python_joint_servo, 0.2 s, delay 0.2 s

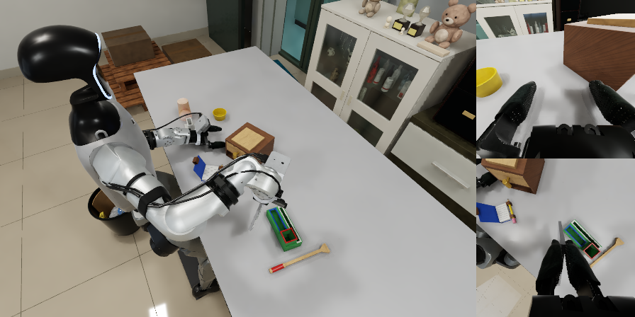R joints -41 -76 26 6 28 69 69, 303 -252 162, 33 37 -87, 60 -79 -11, 6. L joints 4 4 -3 7 2 8 -9, 348 129 27, 95 -19 -24, -20 -98 -4, 78. Camera 63 -555 719, 31 59 -74, 89 -46 0
right.servo_j([-0.707, -1.333, 0.449, 0.102, 0.481, 1.196, 1.208])
right.gripper.move(0.006)
left.servo_j([0.071, 0.077, -0.051, 0.117, 0.041, 0.140, -0.152])
left.gripper.move(0.078)

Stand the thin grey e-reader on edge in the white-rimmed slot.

right.servo_j([-1.191, -1.105, 1.091, 0.286, 0.034, 1.072, 1.446])
right.gripper.move(0.000)
